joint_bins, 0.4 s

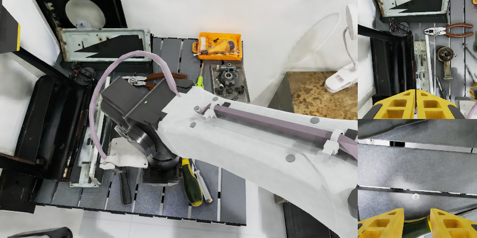R joints 57 106 74 -53 -4 -38, 185 73 58, -1 12 -99, 100 9 0, 23. L joints 12 77 99 -85 7 11, 274 270 310, 46 -2 -89, -1 -100 2, 0. Camera 48 3 555, 45 9 -89, 10 -99 -5

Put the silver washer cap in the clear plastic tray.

128 133 120 141 129 129 73 128 128 128 128 128 128 0
